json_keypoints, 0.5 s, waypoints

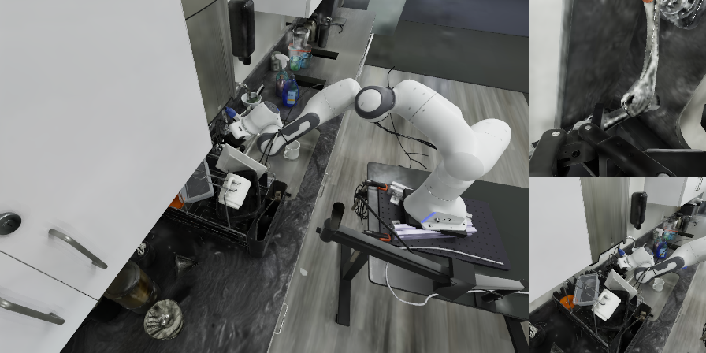R 887 -86 227, 68 19 -70, -69 -16 -71, 87. Camera 479 675 1067, 15 -62 -77, -97 -24 0
{"arm": {"points": [805.3, -108.6, 311.6, 924.1, -77.1, 265.1, 850.7, -94.3, 189.2]}}

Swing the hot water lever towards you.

{"arm": {"points": [819.5, -119.0, 290.2, 938.2, -87.7, 243.3, 865.1, -106.5, 167.6]}}
